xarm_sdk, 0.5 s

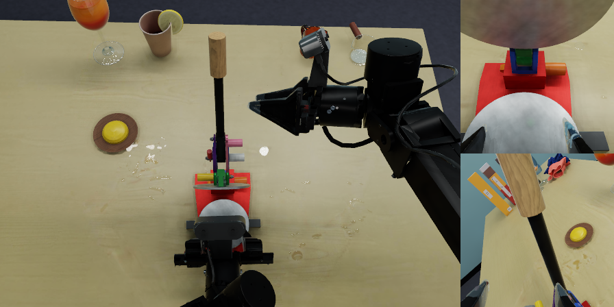R 460 -58 273, 19 96 -19, 69 -27 -67, 45. L 335 -2 53, 90 -2 -43, 0 -100 4, 58. Camera 158 -11 746, 42 0 -91, -1 -100 0
right.set_servo_cartesian([460.3, -58.1, 272.9, -106.1, -45.9, 0.5])
right.set_gripper_position(440)
left.set_servo_cartesian([334.8, -2.3, 53.1, 174.3, -64.3, 4.9])
left.set_gripper_position(558)

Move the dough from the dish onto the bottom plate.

right.set_servo_cartesian([491.3, -42.7, 300.8, -95.7, -60.4, 1.4])
right.set_gripper_position(453)
left.set_servo_cartesian([334.1, 1.0, 49.5, 176.2, -64.6, 3.8])
left.set_gripper_position(542)
